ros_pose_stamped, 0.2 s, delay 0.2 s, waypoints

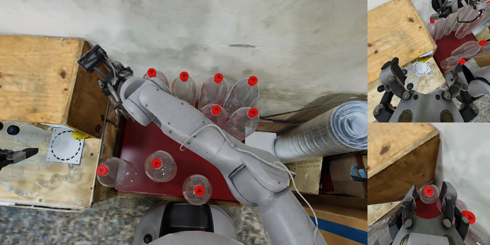R 539 290 362, 53 66 -53, 78 -63 0, 61. L 320 442 466, 66 -39 -64, -50 -87 1, 121. Camera 227 38 974, 27 1 -96, 5 -100 0
right_pose: {position: {x: 0.5387, y: 0.2899, z: 0.3620}, orientation: {x: -0.791, y: -0.377, z: -0.436, w: 0.206}}
right_gripper: {position: 0.0611}
left_pose: {position: {x: 0.3196, y: 0.4417, z: 0.4660}, orientation: {x: 0.876, y: -0.233, z: 0.408, w: 0.113}}
left_gripper: {position: 0.1206}

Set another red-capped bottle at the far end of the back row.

right_pose: {position: {x: 0.5387, y: 0.2901, z: 0.3269}, orientation: {x: -0.793, y: -0.371, z: -0.438, w: 0.204}}
right_gripper: {position: 0.0619}
left_pose: {position: {x: 0.3202, y: 0.4418, z: 0.4663}, orientation: {x: 0.876, y: -0.232, z: 0.408, w: 0.113}}
